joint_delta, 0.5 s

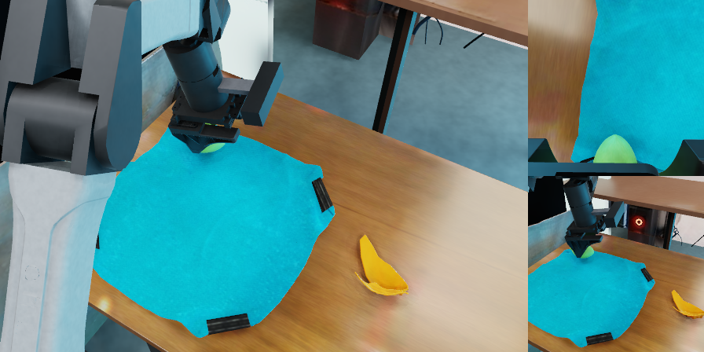R joints 25 136 111 -59 11 96, 436 211 28, 16 -14 -98, -94 -32 -11, 42. Camera 52 -203 610, 50 38 -77, 60 -80 0

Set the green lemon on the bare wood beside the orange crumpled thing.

R495462535443496494494
